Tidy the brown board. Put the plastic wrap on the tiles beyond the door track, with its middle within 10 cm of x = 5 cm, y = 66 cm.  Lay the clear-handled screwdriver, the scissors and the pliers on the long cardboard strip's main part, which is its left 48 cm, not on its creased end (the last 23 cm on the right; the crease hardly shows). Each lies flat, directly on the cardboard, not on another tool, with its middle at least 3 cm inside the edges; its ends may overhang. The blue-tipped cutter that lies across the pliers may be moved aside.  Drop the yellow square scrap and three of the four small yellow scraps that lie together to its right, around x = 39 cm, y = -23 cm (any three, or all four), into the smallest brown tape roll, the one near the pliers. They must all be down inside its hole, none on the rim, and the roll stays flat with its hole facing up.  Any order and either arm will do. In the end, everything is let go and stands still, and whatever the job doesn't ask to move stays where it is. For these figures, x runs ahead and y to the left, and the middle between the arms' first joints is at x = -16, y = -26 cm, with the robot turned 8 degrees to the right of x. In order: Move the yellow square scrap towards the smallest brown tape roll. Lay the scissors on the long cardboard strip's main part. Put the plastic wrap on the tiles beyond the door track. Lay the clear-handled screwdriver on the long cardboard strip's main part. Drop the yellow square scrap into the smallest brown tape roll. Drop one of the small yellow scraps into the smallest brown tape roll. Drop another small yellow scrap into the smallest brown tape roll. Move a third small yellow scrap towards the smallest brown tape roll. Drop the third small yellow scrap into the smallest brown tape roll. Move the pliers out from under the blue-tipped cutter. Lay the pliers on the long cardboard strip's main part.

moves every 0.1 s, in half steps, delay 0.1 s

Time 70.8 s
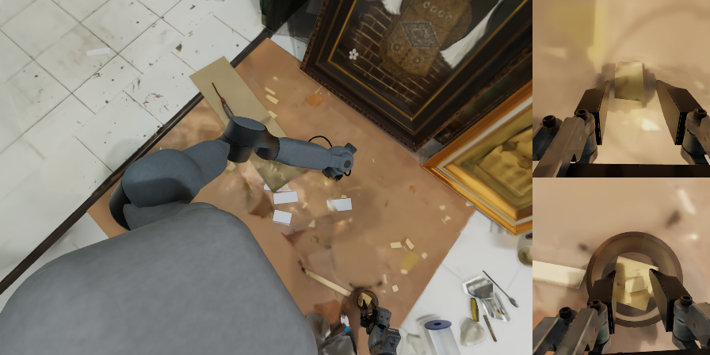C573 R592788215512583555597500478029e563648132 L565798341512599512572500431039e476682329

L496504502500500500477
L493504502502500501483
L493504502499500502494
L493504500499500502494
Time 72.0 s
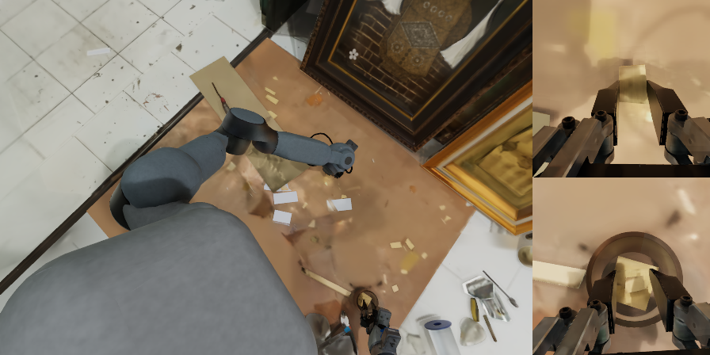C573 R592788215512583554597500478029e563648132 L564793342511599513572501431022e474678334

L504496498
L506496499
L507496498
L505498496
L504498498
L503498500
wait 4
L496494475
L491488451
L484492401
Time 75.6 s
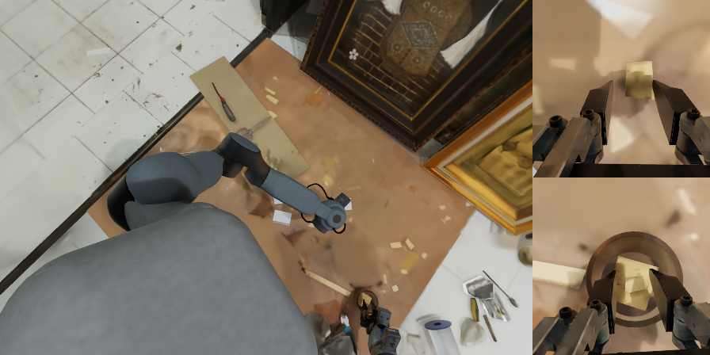C573 R592788215512583554597500478029e563647132 L555796295512599513572500431033e468689322

R487462530496506499500 L465424554504498495500
R465452584492512504500 L450428578505498494500
R453456624489520504500 L446440577503498492500
R435462658491520506500 L436454580504498495500
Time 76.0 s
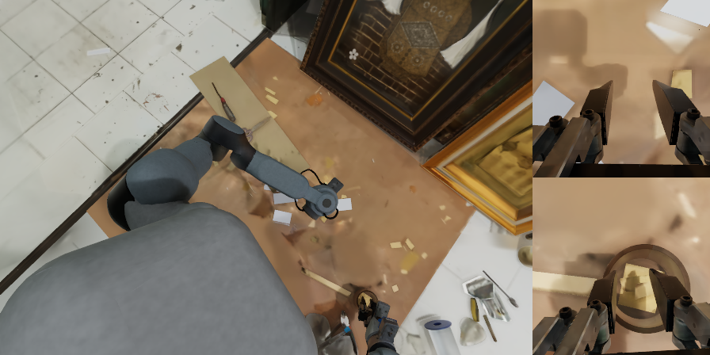C573 R589783222516587546595499469029e563648133 L546783309514598516573501432033e457684333

R432474656488518509500 L436460580504498495500
R438482651487518508500e507596588 L437464582505496494500
R445486646488520506500e502602606 L434468586505496494500e409458532
R440492645488522509505 L433472587505498494500e411456523
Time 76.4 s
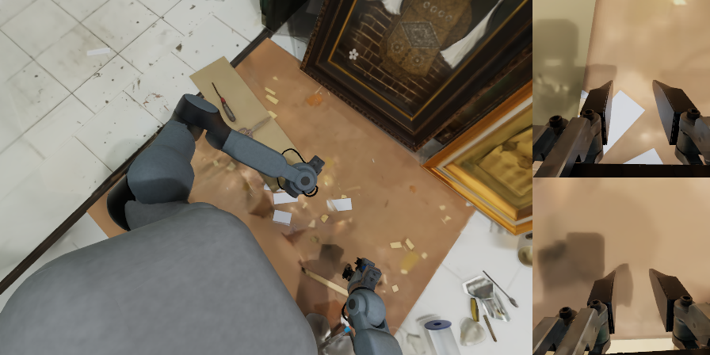C573 R576780250517593533589499455029e566663148 L532776327517597520575501434033e440675343

R443502637486522509505 L431476586504498495500
R451510638487522508505 L429478589505496496500
R451520633486522509500e483556664 L432478589506496495500
R460540612487520510500e485532655 L431480590506496495500
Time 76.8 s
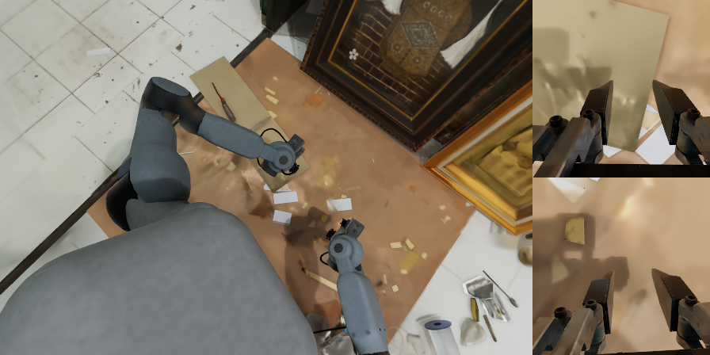C573 R562782278514597521581501441033e562681175 L518772345520595524577500436033e423664348

R477554595489516504500 L431484590505496496500
R494558545492512501500 L438486584505496496500
R496550519494506501500 L444488576505496496500e453454500
R507530498e518482526 L458492553e467472498
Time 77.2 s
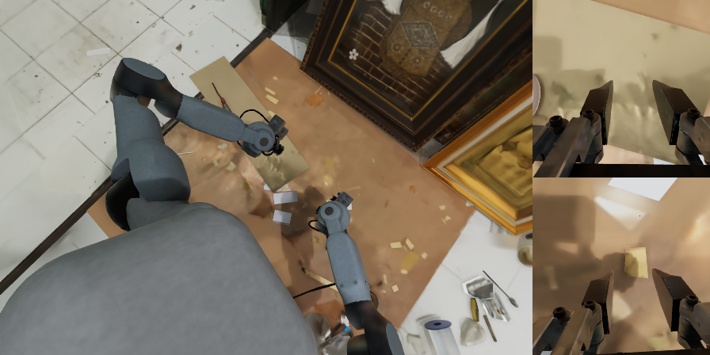C573 R557791294511598514575501434034e559686199 L505769363522593528578500438033e412651351

R501510498e530472520 L471496536
R510496503 L488498516
R507498500 L495498506
hold
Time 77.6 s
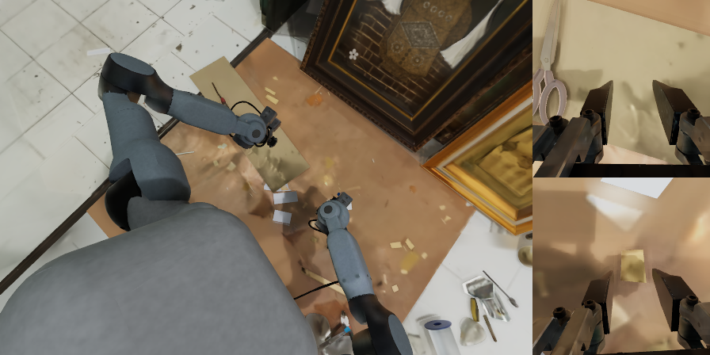C573 R557793294512599513575500434034e561684202 L500768369522593529579500438033e408647351

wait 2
R502510501
R503522500
R501528498
R500528497e507490515
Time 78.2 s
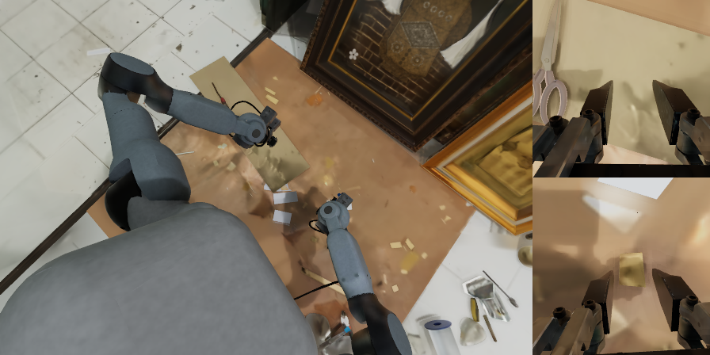C573 R558796294512598513575500433034e561684203 L500768369522593529579500438033e408647351

R498520499e513486517
R506510499
R500500500500500500500
R500500500
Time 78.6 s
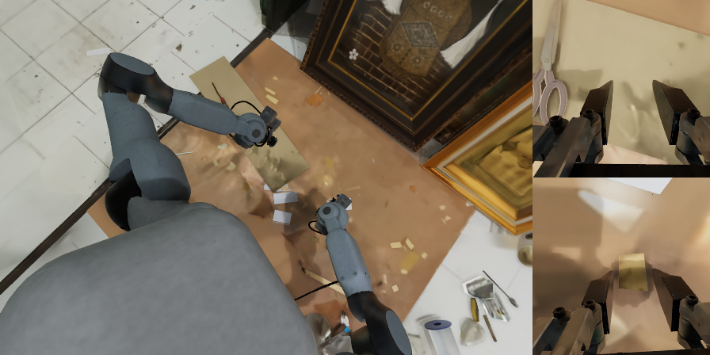C573 R558798294511598513574500433034e561683204 L500768369522593529579500438033e408647351

hold
hold
hold
hold
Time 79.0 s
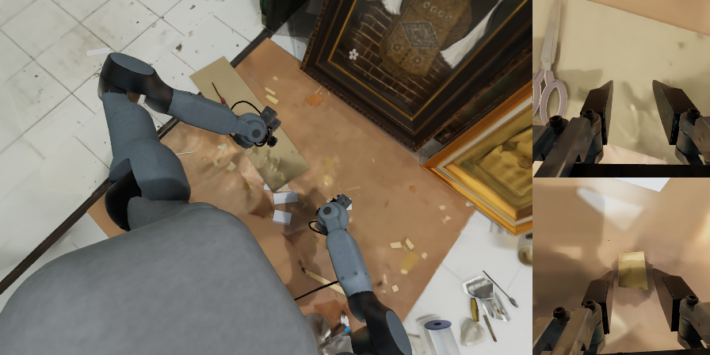C573 R557798294511599513574501433034e561683204 L500768369522593529579500438033e408647351

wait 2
R500500500501500498481
R500500500501500498481e508492506
R497500500500500500485e508492506
R500500500500498500493
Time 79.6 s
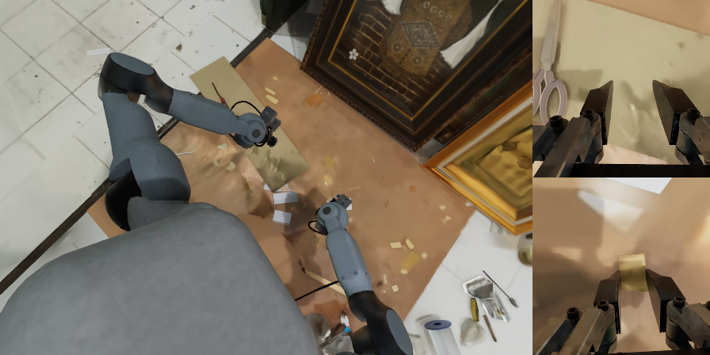C573 R558798294511598513574500433022e561683204 L500768369522593529579500438033e408647351

R500502500500500500494
R500500500500500500494
R500490500
R500480500
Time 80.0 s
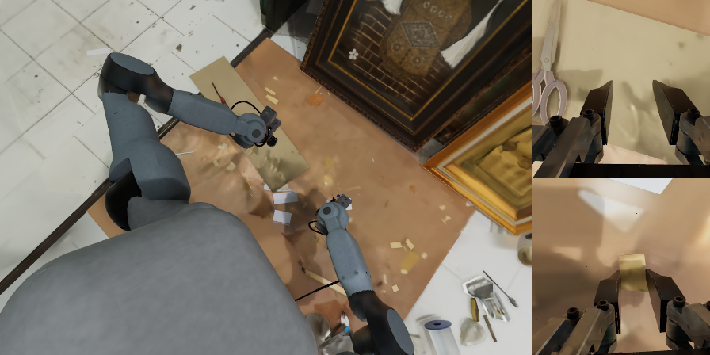C573 R557798294511599513574501433022e562682204 L500768369522593529579500438033e408647351

R502468501
R502464501
R500476503e520480503
R500490503e514484508
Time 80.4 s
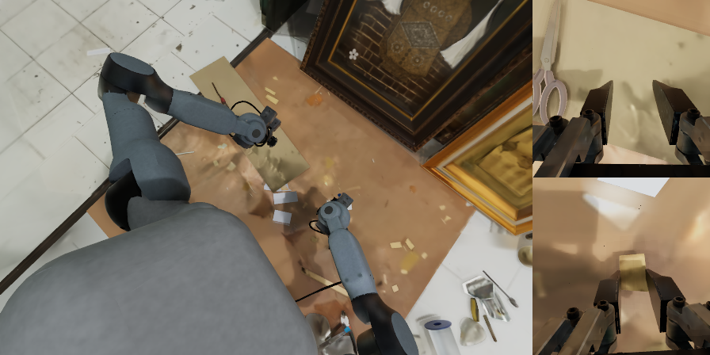C573 R557793294511599513574501433022e563681203 L500768369522593529579500438033e408647351

R504498501
hold
hold
R504476491500502500490
R509452482500504500490
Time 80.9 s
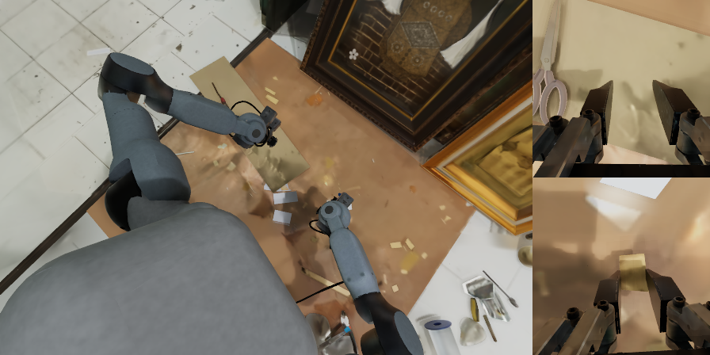C573 R557792293511599513574500433022e566679202 L500768369522593529579500438033e408647351

R530440443501512498504
R543438408501520498500
R553458378500522500500
R547472376502522501490
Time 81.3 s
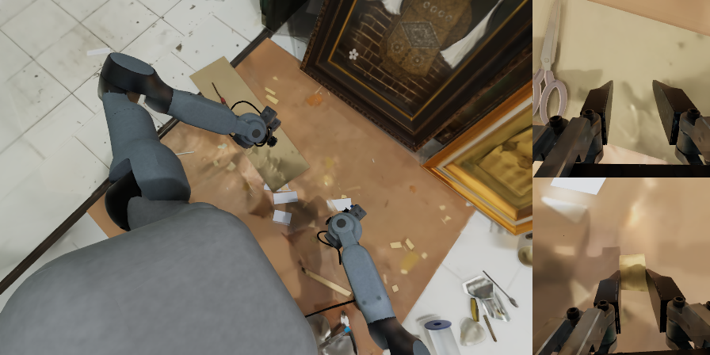C573 R565782279514598511567499425022e571674188 L500768369522593529579500438033e408647351

R545486372502524501490
R545492372502524501504
R547498373500524500500
R549500370500524500500
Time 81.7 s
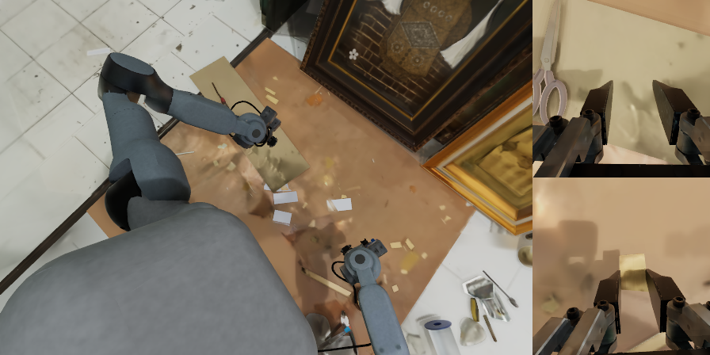C573 R576779252516598509553500415022e572667164 L500768369522593529579500438033e408647351

R548506371500524500490e472464400
R553512368500526500504e466466408
R545524382499524502500
R544532393499520502500
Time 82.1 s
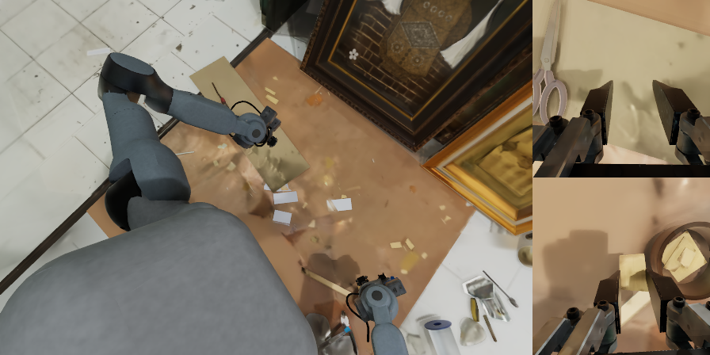C573 R586781227517598507537500407022e568659146 L500768369522593529579500438033e408647351

R528536431500514500490
R518538456498508499490
R502524487500502500514
R499510494497500500511
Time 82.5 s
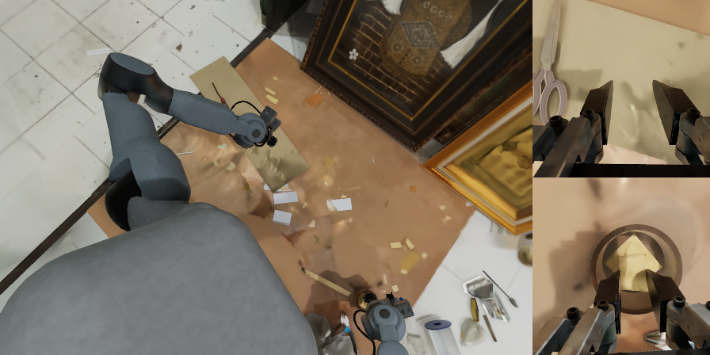C573 R592787215517598505530500405023e566656140 L500768369522593529579500438033e408647351

R498502499500500500509
hold
hold
hold
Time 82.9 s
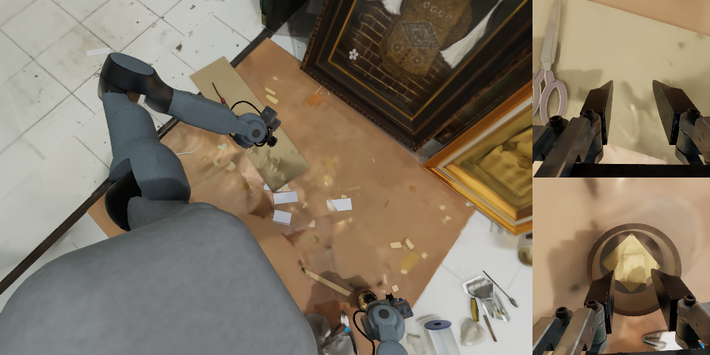C573 R592787214517598505530500404032e565657140 L500768369522593529579500438033e408647351

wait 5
R498480493499510502500
R496460489499518502500
R492454477500540503500
R485462467501558506500
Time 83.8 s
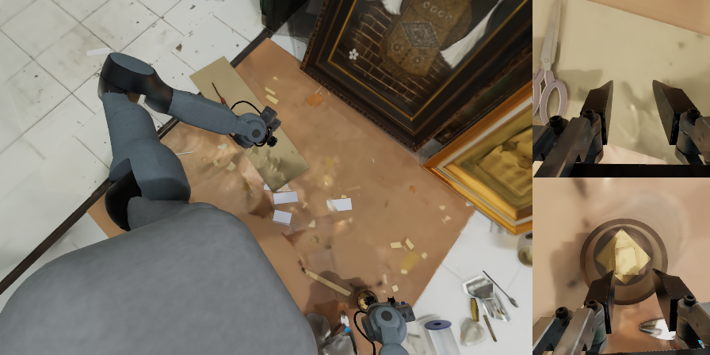C573 R591783211517599502518499402032e565655138 L500768369522593529579500438033e408647351

R480476456500566507500
R479486457501566508500
R480492456501566508500
R483496453502568507500e471498471
